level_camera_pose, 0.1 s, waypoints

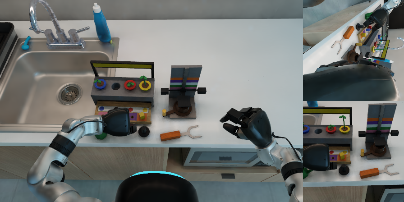R 204 599 280, -79 54 30, -47 -84 28, 23, tips -43 69 120, -38 99 115, -61 44 48. L -124 705 324, -11 95 29, 97 17 -19, 15, tips 37 77 120, 38 98 115, 60 45 47. Camera 722, -2 86 51, 100 2 0
R551650320421554530453416528023t500500500i500500500m500500500 L469676331489595529597517481015t500500500i500500500m500500500

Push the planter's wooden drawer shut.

R551650320422554530453416527028t500501500i500499500 L469677336493593537598513486006
